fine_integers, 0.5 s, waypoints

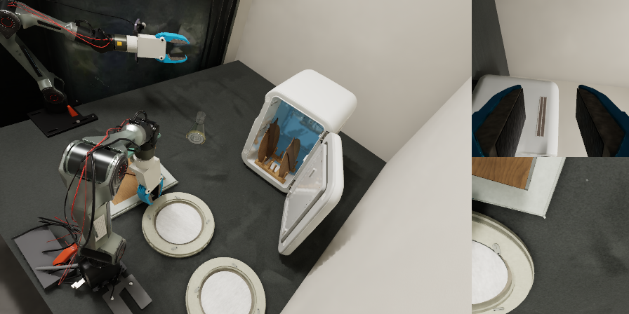R 192 -183 32, 14 -10 -99, 85 52 7, 23. L 460 253 322, 97 -23 2, 1 12 99, 49. Camera -44 -707 863, 52 50 -69, 83 -50 27
19186,-18339,3192,14602,25872,-233,2298,46026,25317,32241,12163,10889,9509,4934

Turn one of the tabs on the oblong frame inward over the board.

19447,-18003,3723,14626,25802,-2,2270,46016,25308,32244,12155,10890,9502,4964
